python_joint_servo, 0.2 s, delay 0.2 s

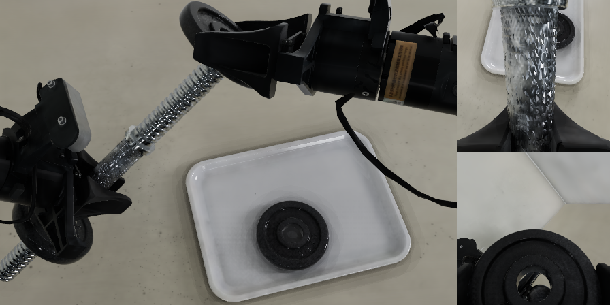R joints 19 88 -55 -72 -54 98, 335 -11 318, 37 92 -12, 66 -35 -66, 95. L joints -7 89 -48 -55 53 98, 273 117 157, 9 -67 -74, -95 -28 13, 21. Camera 9 15 707, 48 -4 -87, -7 -100 0
right.servo_j([0.332, 1.533, -0.956, -1.254, -0.939, 1.707])
right.gripper.move(0.095)
left.servo_j([-0.130, 1.554, -0.835, -0.961, 0.932, 1.703])
left.gripper.move(0.021)

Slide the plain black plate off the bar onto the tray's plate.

right.servo_j([0.343, 1.545, -0.805, -0.984, -0.914, 1.309])
right.gripper.move(0.080)
left.servo_j([-0.097, 1.621, -0.834, -1.052, 0.931, 1.495])
left.gripper.move(0.000)
